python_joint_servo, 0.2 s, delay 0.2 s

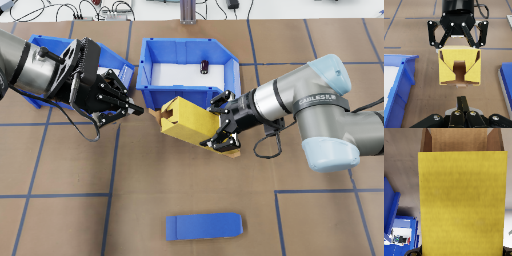R joints 93 -89 124 -128 -46 94, 427 -30 191, 0 70 -71, -100 0 0, 68. L joints -81 -80 -114 -84 46 101, 427 114 296, 1 -71 -70, -100 -1 0, 1. Camera 152 2 771, 44 -1 -90, -2 -100 0
right.servo_j([1.621, -1.559, 2.158, -2.232, -0.801, 1.644])
right.gripper.move(0.068)
left.servo_j([-1.418, -1.401, -1.991, -1.462, 0.804, 1.768])
left.gripper.move(0.001)

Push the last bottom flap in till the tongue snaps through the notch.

right.gripper.move(0.050)
left.servo_j([-1.470, -1.420, -2.008, -1.380, 0.797, 1.696])
left.gripper.move(0.002)
